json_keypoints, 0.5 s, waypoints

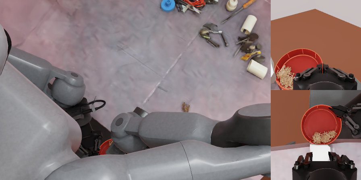R 158 -197 30, 1 0 -100, -6 100 0, 46. L 24 -168 -15, -40 -71 -58, -86 51 -4, 4. Camera 104 -256 1250, 14 12 -98, 66 -75 0
{"right": {"points": [155.9, -197.0, 149.9, 159.7, -229.9, 30.0, 155.7, -164.3, 29.8]}, "left": {"points": [72.1, -83.0, 54.5, 14.2, -162.3, -15.6, 34.7, -174.5, -14.7]}}

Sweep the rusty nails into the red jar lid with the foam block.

{"right": {"points": [292.7, -235.1, 153.8, 294.7, -245.7, 33.7, 297.0, -224.0, 33.8]}, "left": {"points": [72.2, -83.0, 54.4, 16.0, -163.2, -15.7, 33.2, -173.4, -14.9]}}
